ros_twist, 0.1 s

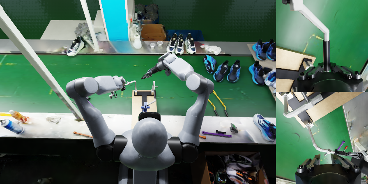R 608 29 307, 1 67 -74, -88 36 32, 29. L 582 194 218, 53 -4 -85, 77 46 45, 17. Camera -192 33 1330, 54 2 -84, 3 -100 -1

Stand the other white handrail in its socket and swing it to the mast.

right_twist: {linear: {x: 0.000, y: 0.000, z: 0.000}, angular: {x: 0.00, y: 0.00, z: 0.00}}
right_gripper: {position: 0.029}
left_twist: {linear: {x: -0.031, y: -0.024, z: 0.003}, angular: {x: -0.03, y: 0.01, z: 0.43}}
left_gripper: {position: 0.000}
